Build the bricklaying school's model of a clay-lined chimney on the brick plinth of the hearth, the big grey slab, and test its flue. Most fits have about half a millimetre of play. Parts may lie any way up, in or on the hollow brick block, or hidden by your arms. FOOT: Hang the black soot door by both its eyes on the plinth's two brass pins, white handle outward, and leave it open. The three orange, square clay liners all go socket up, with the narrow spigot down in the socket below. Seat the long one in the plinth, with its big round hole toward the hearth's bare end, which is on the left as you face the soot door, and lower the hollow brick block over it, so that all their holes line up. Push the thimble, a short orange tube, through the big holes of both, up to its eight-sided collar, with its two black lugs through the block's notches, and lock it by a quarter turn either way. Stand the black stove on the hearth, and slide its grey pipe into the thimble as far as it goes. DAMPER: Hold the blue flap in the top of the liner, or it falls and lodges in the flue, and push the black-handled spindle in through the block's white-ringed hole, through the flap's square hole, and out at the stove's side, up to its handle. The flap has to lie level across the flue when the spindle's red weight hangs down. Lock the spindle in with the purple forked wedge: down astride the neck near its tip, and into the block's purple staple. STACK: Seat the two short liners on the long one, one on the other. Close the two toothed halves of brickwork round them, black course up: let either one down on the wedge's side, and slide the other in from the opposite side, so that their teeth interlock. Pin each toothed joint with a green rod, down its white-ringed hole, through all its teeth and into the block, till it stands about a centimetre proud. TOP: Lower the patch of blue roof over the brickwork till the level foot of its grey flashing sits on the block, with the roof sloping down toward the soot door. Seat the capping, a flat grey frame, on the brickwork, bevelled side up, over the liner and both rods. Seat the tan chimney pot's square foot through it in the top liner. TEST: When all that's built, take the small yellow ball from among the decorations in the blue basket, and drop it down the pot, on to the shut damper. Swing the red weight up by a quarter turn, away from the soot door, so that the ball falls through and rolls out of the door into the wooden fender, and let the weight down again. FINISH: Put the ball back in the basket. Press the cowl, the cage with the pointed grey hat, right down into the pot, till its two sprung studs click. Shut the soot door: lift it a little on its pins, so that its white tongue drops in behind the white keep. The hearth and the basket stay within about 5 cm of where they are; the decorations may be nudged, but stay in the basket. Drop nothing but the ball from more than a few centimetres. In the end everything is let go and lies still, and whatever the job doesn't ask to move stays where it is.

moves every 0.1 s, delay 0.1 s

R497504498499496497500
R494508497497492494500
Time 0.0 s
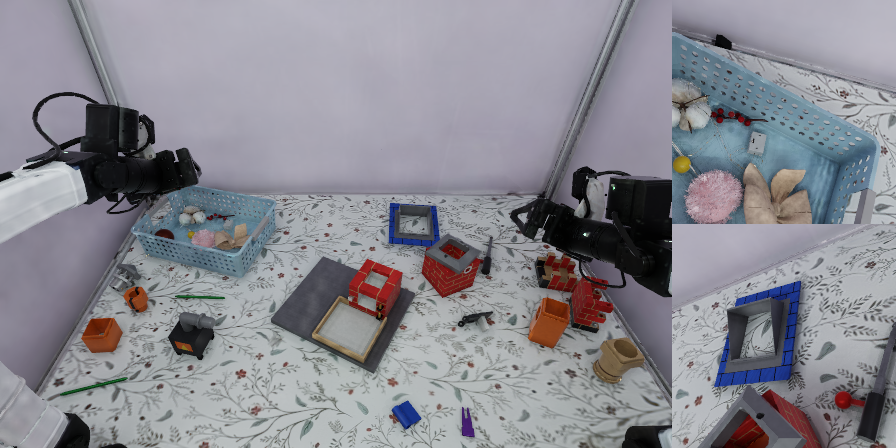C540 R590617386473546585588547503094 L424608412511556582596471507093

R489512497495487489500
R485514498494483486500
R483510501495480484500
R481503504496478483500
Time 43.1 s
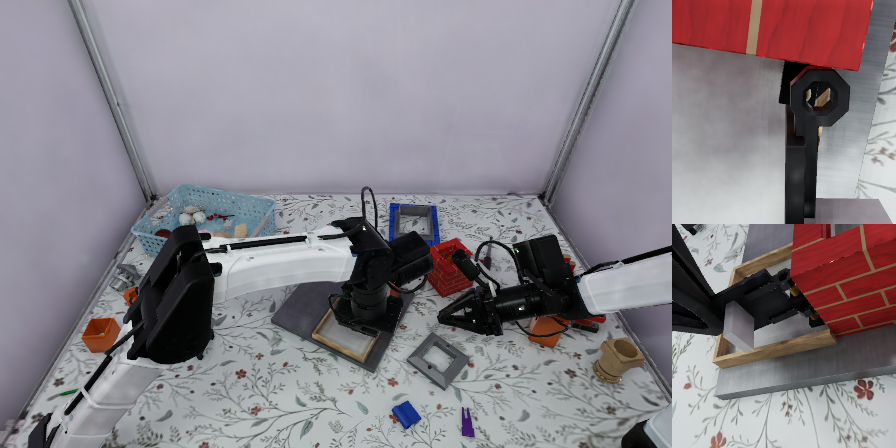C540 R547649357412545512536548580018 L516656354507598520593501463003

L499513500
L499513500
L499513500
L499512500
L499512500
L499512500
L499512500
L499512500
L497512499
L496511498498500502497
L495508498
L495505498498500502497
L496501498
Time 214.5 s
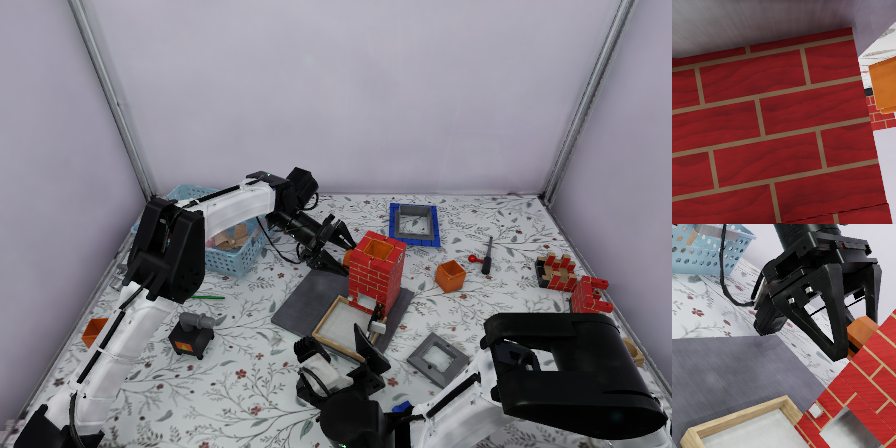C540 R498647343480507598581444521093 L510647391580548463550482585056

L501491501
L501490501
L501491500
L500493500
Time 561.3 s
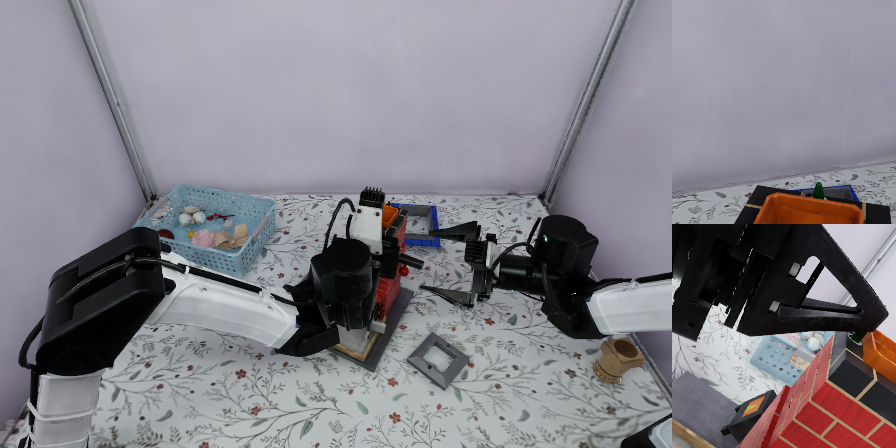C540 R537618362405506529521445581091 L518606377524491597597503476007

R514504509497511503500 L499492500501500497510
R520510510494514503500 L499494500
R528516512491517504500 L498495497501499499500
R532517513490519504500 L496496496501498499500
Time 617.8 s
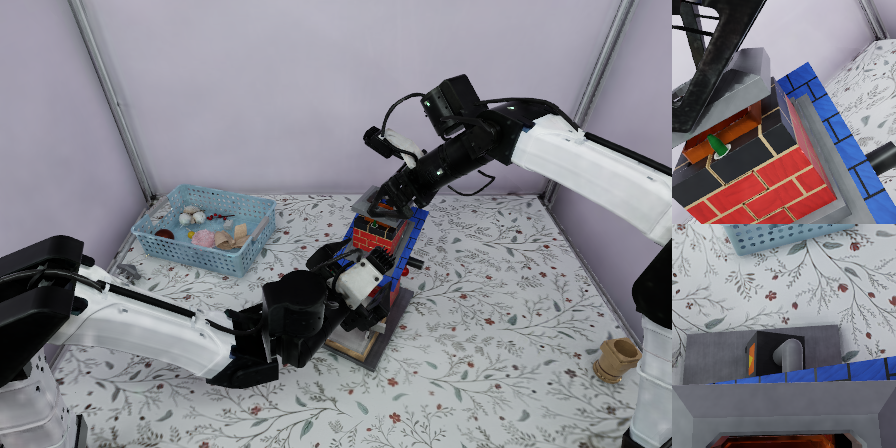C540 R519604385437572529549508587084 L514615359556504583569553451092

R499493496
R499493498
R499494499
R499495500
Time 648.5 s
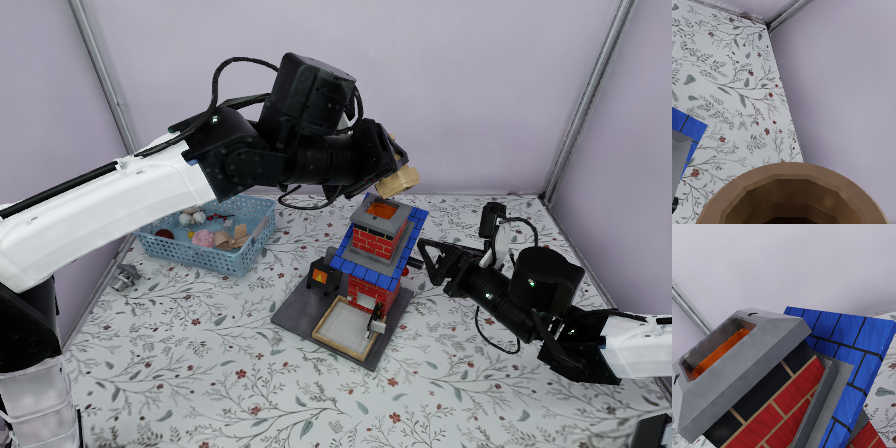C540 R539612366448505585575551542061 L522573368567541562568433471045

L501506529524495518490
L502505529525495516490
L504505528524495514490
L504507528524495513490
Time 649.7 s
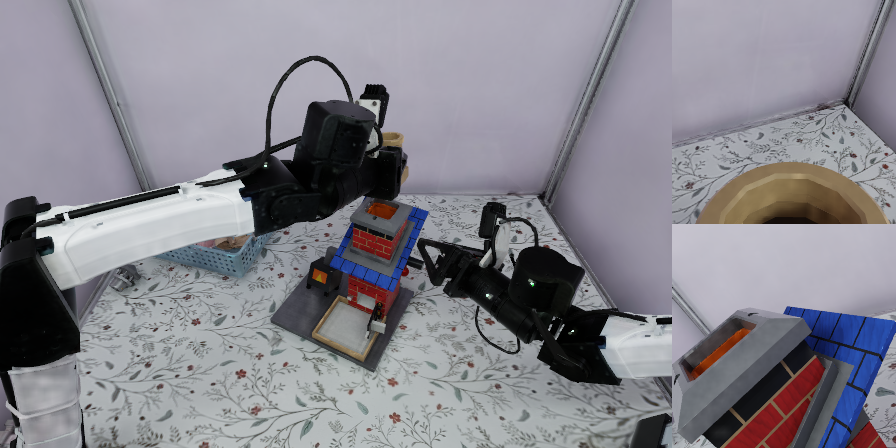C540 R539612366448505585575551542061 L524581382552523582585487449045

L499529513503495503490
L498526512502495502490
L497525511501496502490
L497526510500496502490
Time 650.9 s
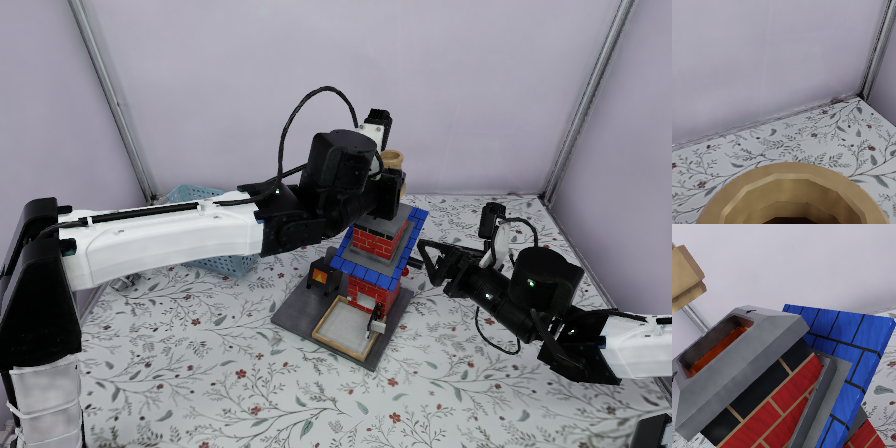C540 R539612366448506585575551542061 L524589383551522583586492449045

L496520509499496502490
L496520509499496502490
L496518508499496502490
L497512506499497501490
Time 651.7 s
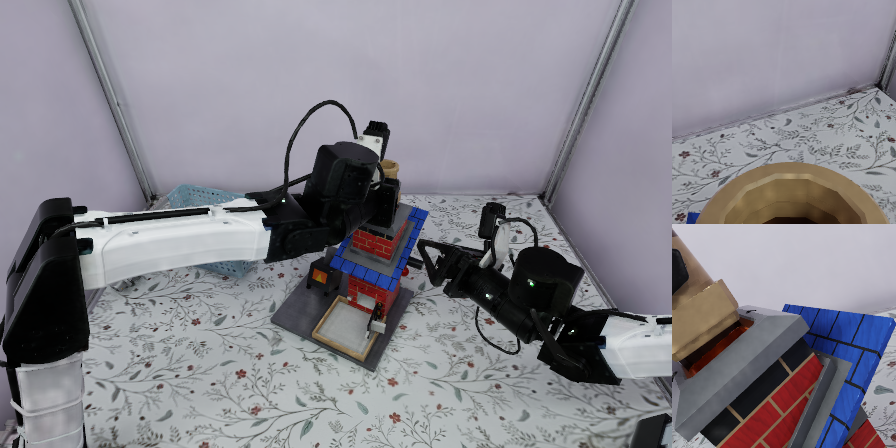C540 R539612366448506585575551542061 L523594386547523585588494453045

L500498499
L500498499
L500498499
L500498499
L500498499
L500498499
L500498499
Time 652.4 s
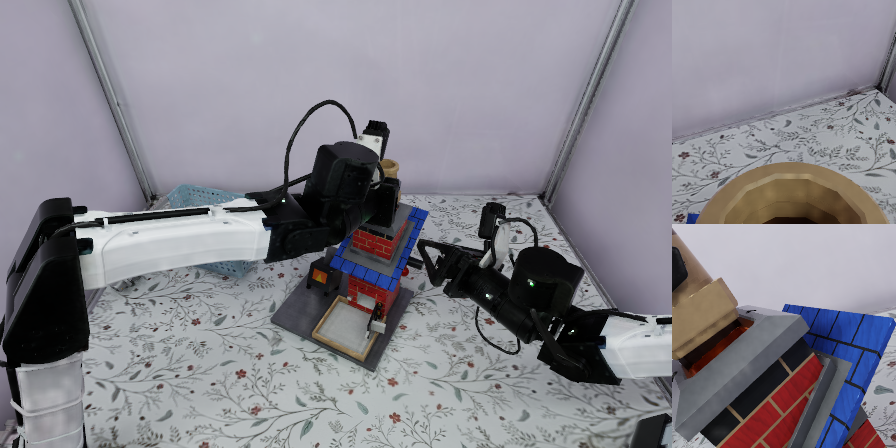C540 R539612366448506585575551542061 L523594386547523585588494453045

L501502498505502508490
L502507497510503516490
L502511497509503515490
L502515497507503513490
L502514498504502508490
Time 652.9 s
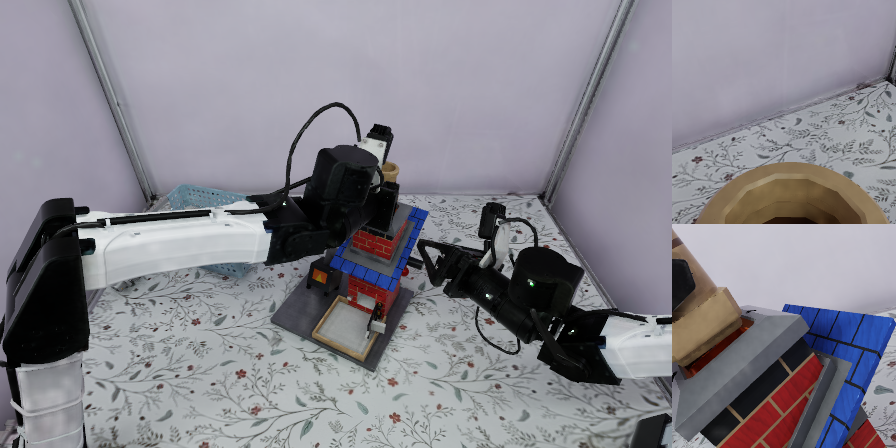C540 R539612366448506585575551542061 L522596386546523586588503452045

L503513498502502507490
L505512497501502506490
L508509497501502505490
L509509496501502504490
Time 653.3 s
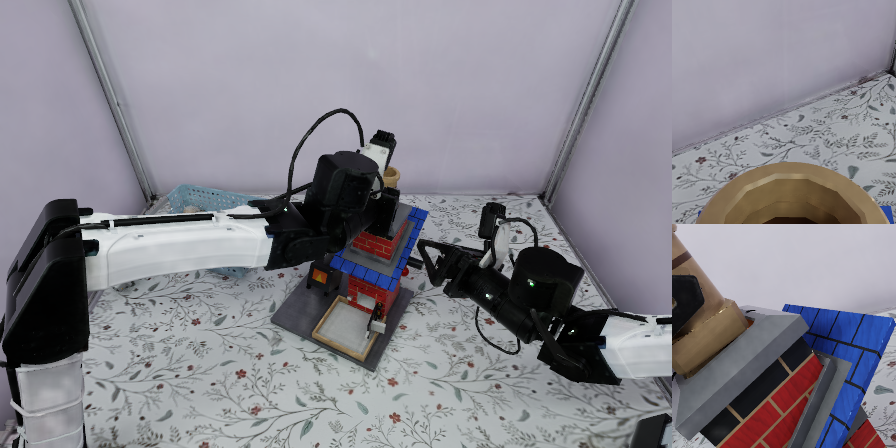C540 R539612366448506585575551542061 L523598385547523585587506451045

L511509496501502504490
L509509498501502504490
L508508499501502504490
L506507499501501502490
L506507499501501501490
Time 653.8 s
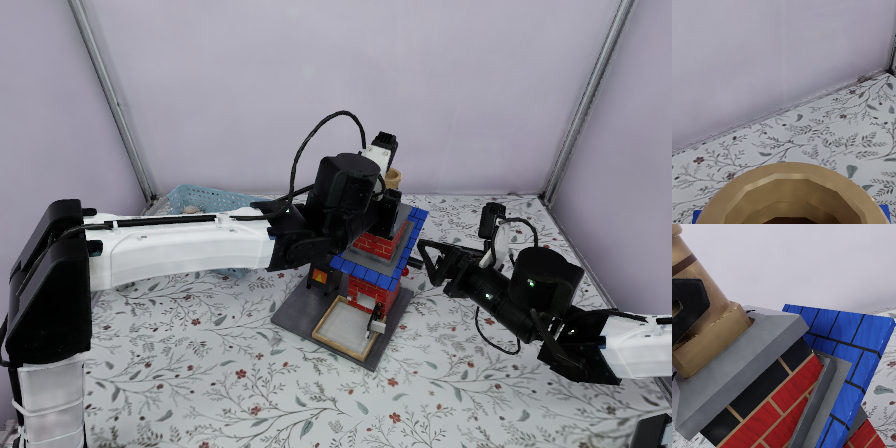C540 R539612366448506585575551542061 L523598385547523585587506450045

L505508498502501499490
L504509499502501498490
L503510499502501498490
L502506499502501497490
L502504498502501497490
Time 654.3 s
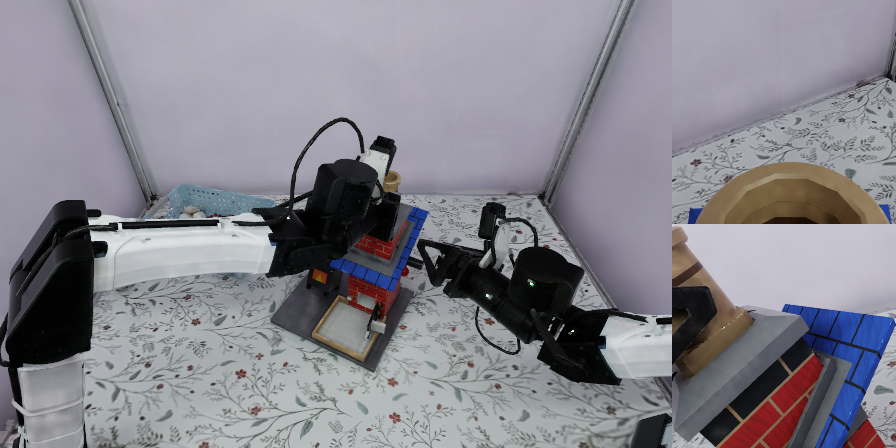C540 R539612366448506585575551542061 L523600385548520586587505451045

L501503498502501497490
L500505499501501497490
L498508499
L499508499
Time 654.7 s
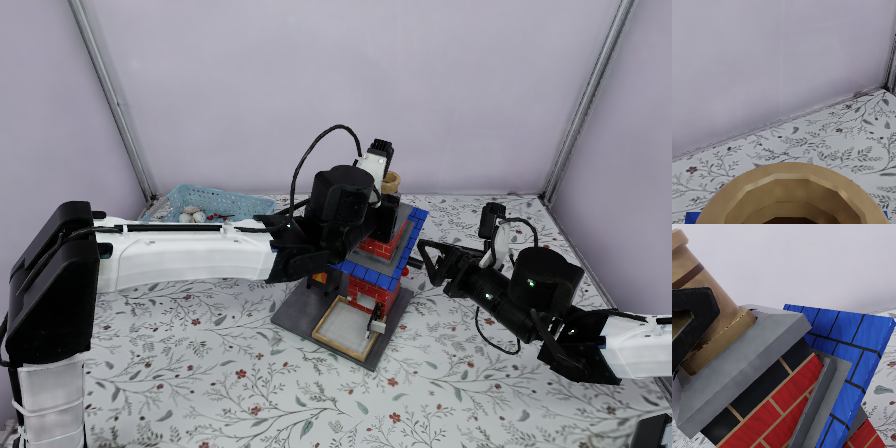C540 R539612366448506585575551542061 L523600386548517586587502451045

L499507499
L499507499
L499507499
L499507499
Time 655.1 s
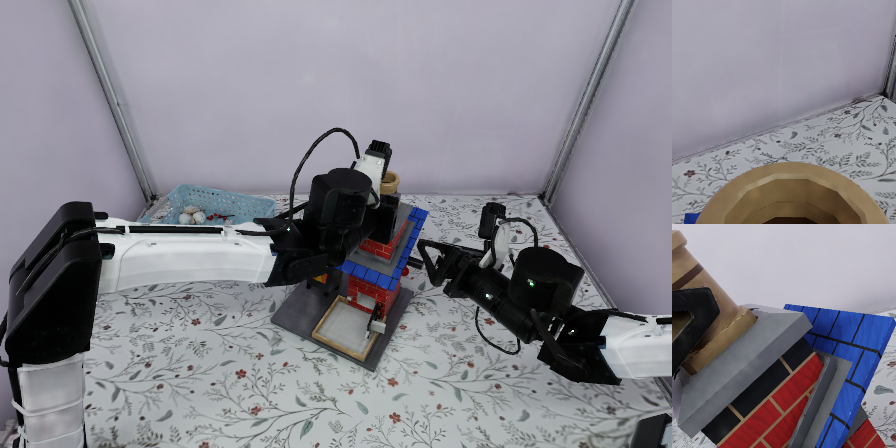C540 R539612366448506585575551542061 L523600386548515586587501451045

L499507499
L499507499
L499507499
L499507499
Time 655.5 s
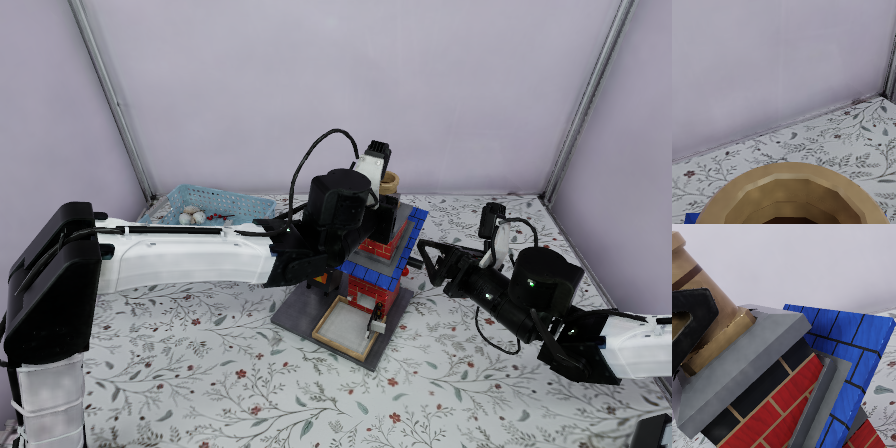C540 R539612366448506585575551542061 L523600386548515586587501451045

L499506499
L500506499
L500506500
L500506500
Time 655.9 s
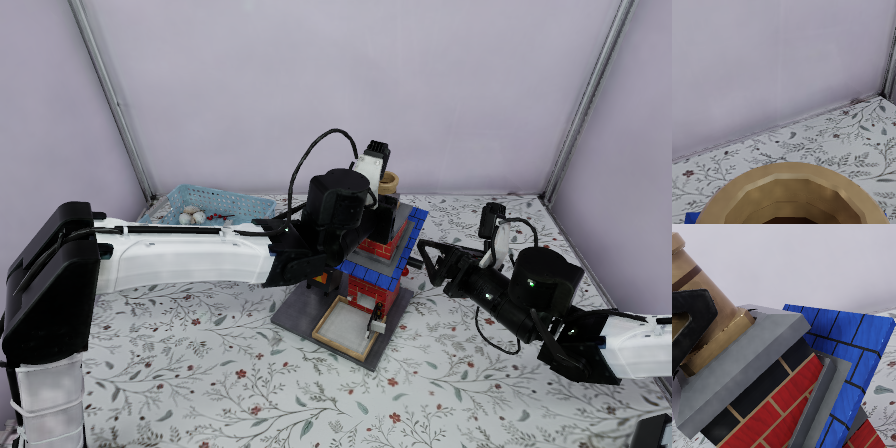C540 R539612366448506585575551542061 L523600385549515586587501451045

L500506500
L500506500
L500506500
L500506500
L500506500
L500503500500500501516
L500501500500500501516
L500501500500500500513
L501491501502500497500
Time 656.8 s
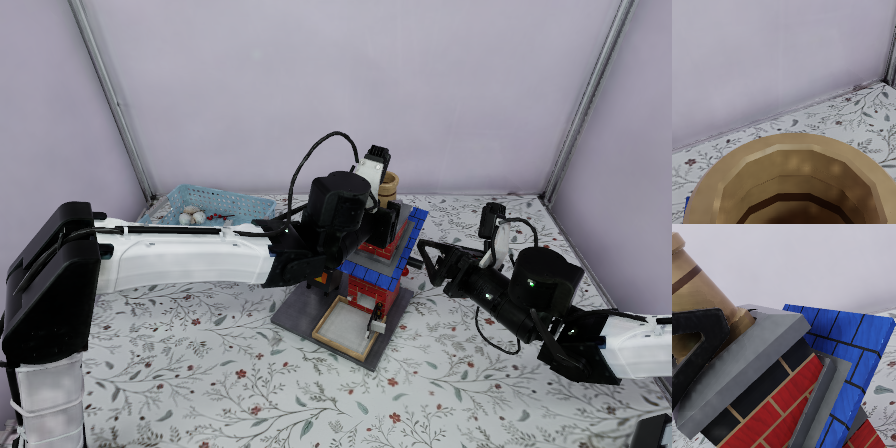C540 R539612366448506585575551542061 L523603385549518586587502450059

L500491498502499497500
L498490495502498497500
L494488488502498497500
L490487480502499497500
L486484474503500495500
L485480472504500494500
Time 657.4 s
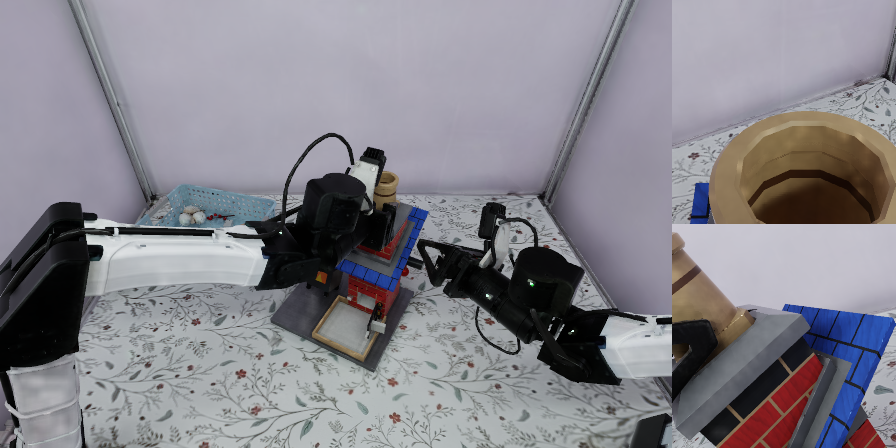C540 R539612366448506585575551542061 L520603383548519585587503450059

L484475475504500491490
L482470479505500489490
L478466485505500485484
L475460488506500482490
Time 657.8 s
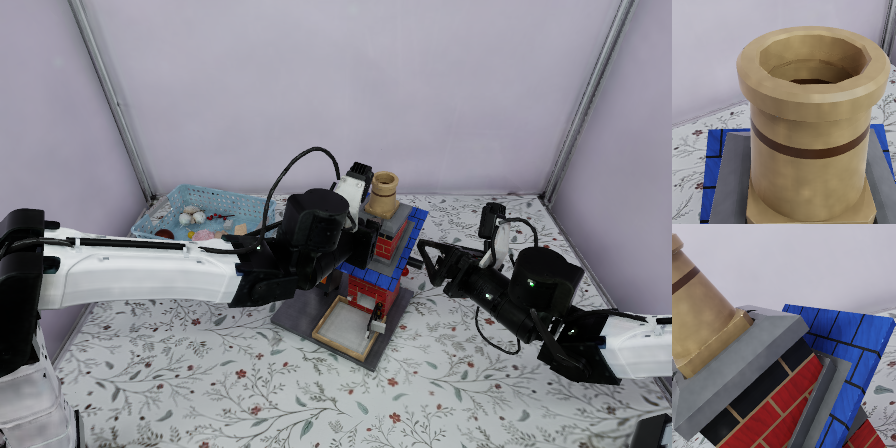C540 R539612366448506585575551542061 L514606375550523584586504448048

L474457489507501478483
L473457491508501476489
L472468493507501476483
L473476493507502476490
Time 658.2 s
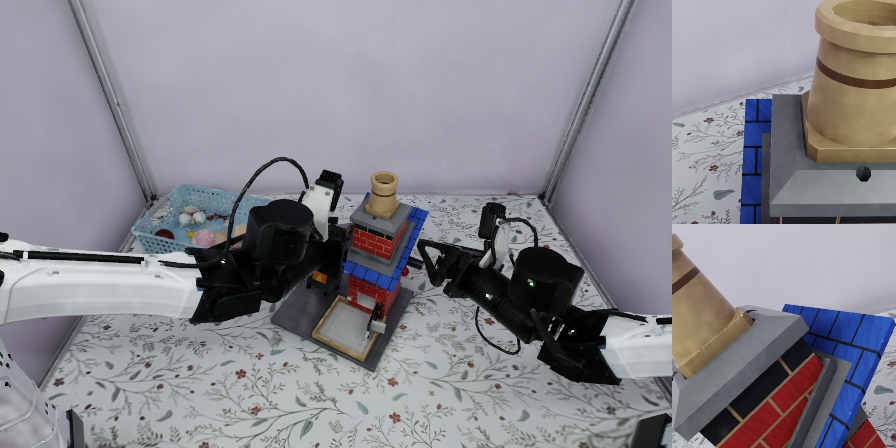C540 R539612366448506585575551542061 L503606371551520584586499448028

L478487495506502479484
L482493497505502481490
L491486499506501482493
L494488499505501483500
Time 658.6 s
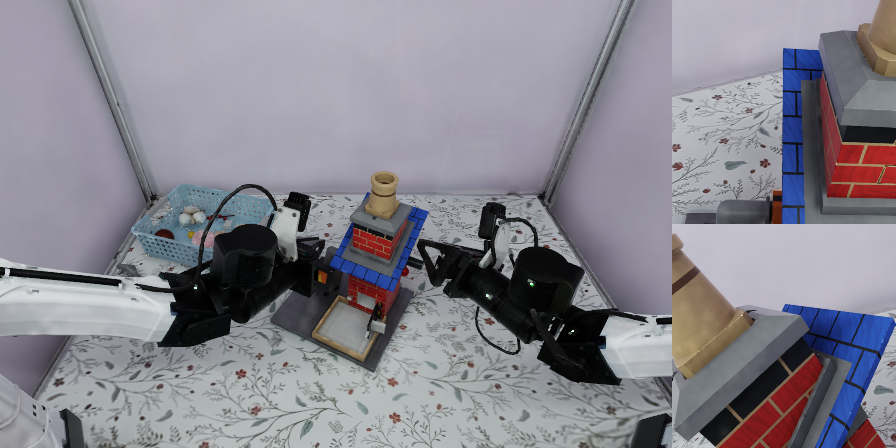C540 R539612366448506585575551542061 L494615370552521583585494448010

L496490500505501484500
L497489501505501485500
L497496502505500487490
L498502502504501488490
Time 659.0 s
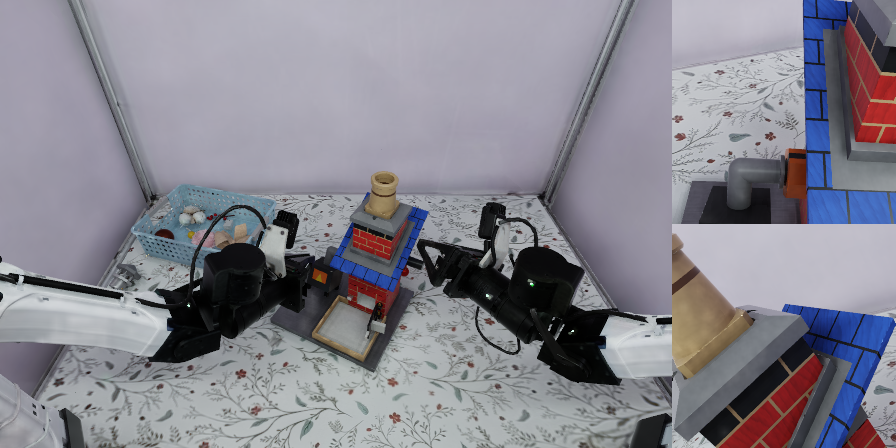C540 R539612366448506585575551542061 L490623369553522582585491448005

L501498502505501489500
L500504502504500490500
L500502502504500490500
L501496502505500489500
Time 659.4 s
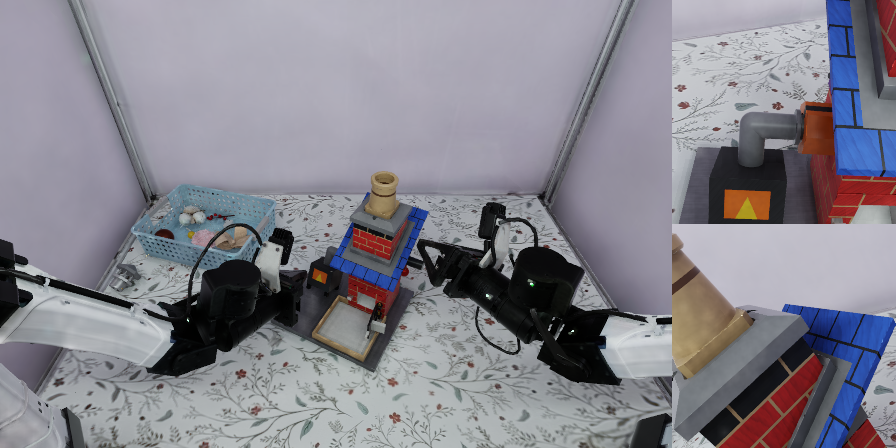C540 R539612366448506585575551542061 L487633368553526581585491448000

L499501501503500491500
L500500501504500490500
L500499501504500490500
L500499502504499491500
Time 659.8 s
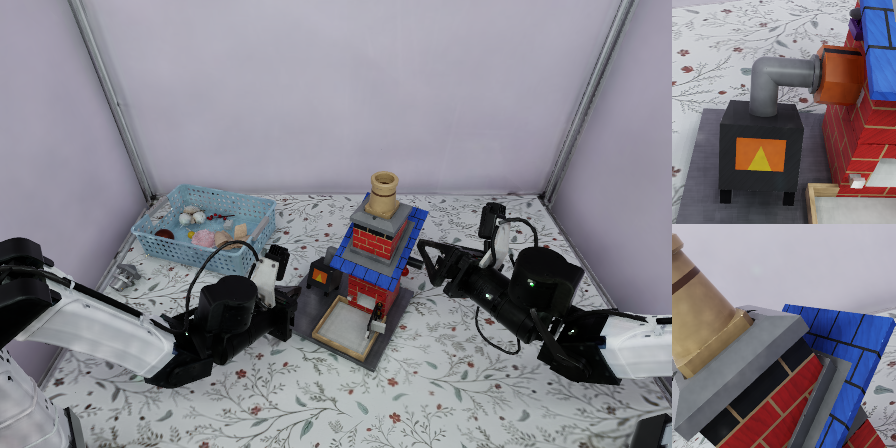C540 R539612366448506585575551542061 L484642366552531580585491448000

L501493503504499491500
L503488504505499490500
L504487504505499491500
L505487504505499491500
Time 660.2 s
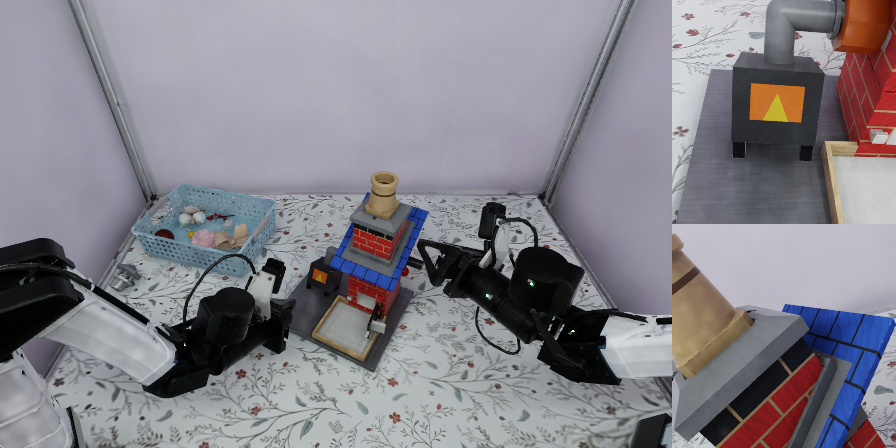C540 R539612366448506585575551542061 L481649365551535579585491448000

L506483505506499491500
L506483505506499491500
L506483505506499491500
L506485505506499491500
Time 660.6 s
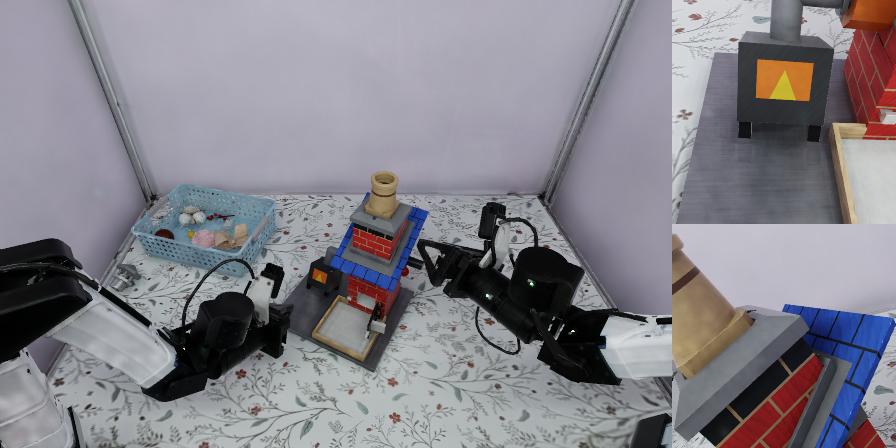C540 R539612366448506585575551542061 L480651364550537578585492449000

L505485505505499492500
L507482506506499491500
L508479507506499491500
L508478507506499490500
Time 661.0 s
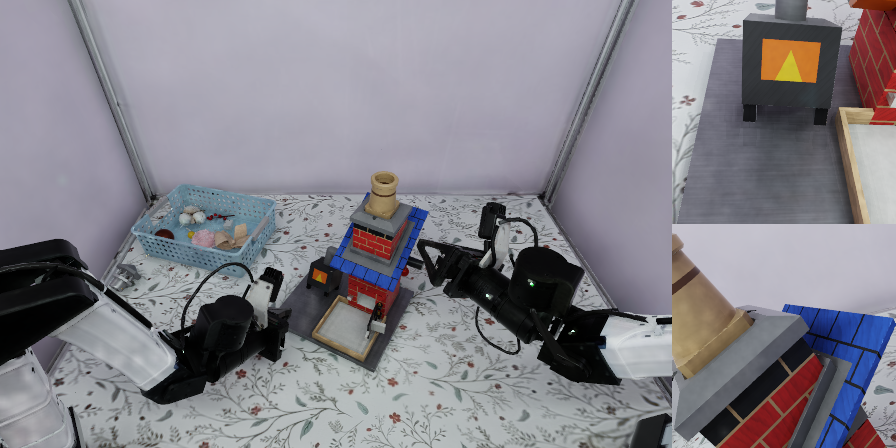C540 R539612366448506585575551542061 L479654364550538578586493449000

L508478507507499490500
L509478507507499490500
L509478507507499490500
L509478506506500491500
L508479505506500492500
L507481504505500493500
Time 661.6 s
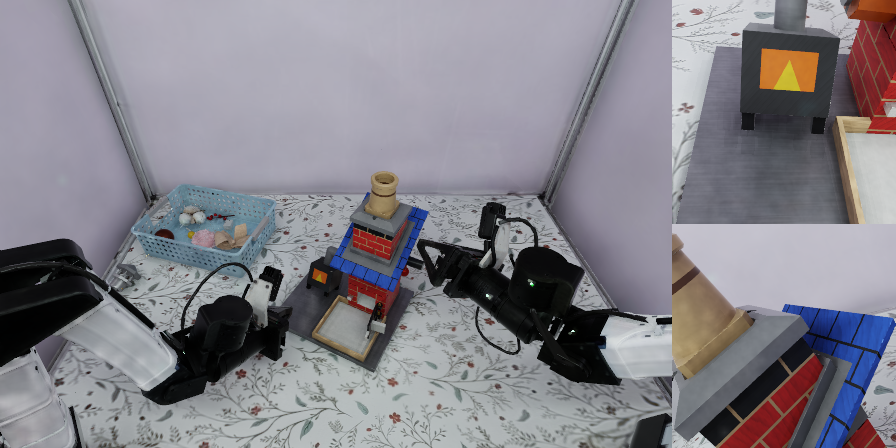C540 R539612366448506585575551542061 L479652364551536578585491449000

L506484504504500494500
L505489503503500496500
L504492502
L503495501
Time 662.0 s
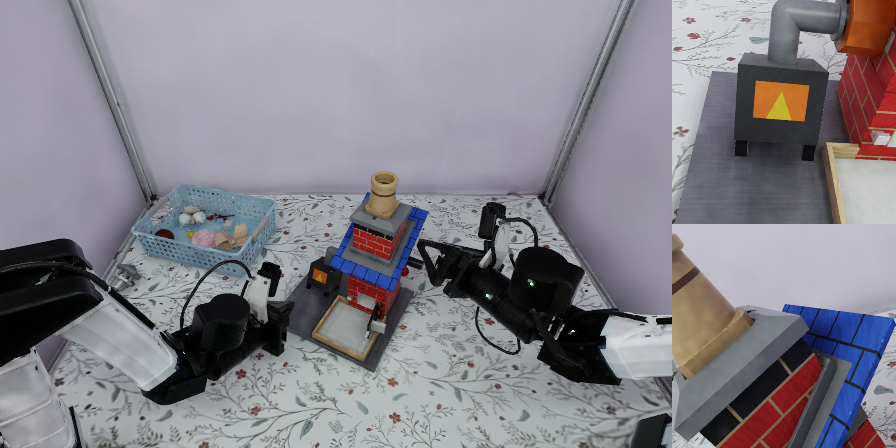C540 R539612366448506585575551542061 L481649365552530580585489448000

L502498501
hold
hold
hold
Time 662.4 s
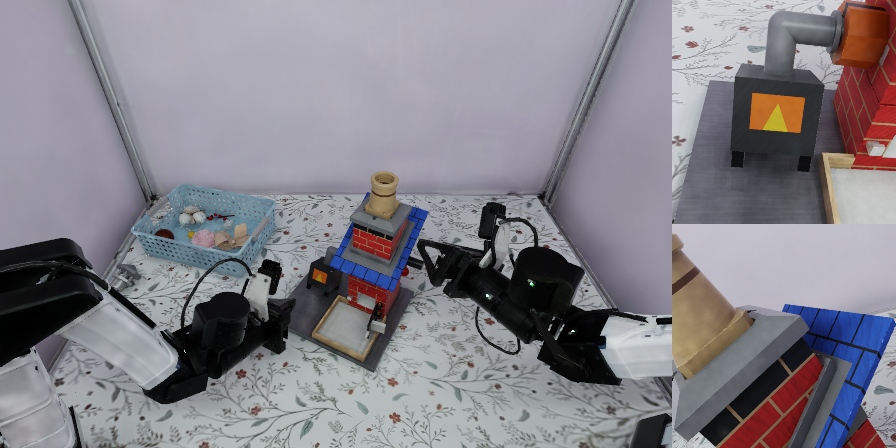C540 R539612366448506585575551542061 L481648366553529580585488448000

hold
L499513499494500504500
L498524498489500508500
L501527503485500510500
L503528508482500511500
L505525513481499510500
